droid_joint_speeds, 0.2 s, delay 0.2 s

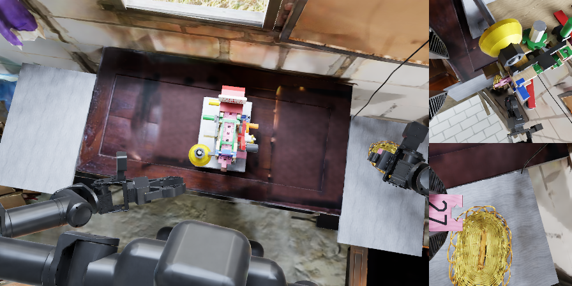R joints -112 -84 124 -96 -132 49 -40, 410 -483 165, 25 -6 -97, -27 -96 -1, 37. L joints 1 85 -58 -127 91 -8 -28, 237 110 166, 31 -93 -21, -44 -34 83, 37. Camera 148 -8 1376, 19 3 -98, 16 -99 0

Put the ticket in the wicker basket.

[0.08, 0.25, 0.04, 0.57, 0.23, 0.11, 0.45, 0.68, 0.00, 0.00, 0.00, 0.00, 0.00, 0.00, 0.00, 0.60]
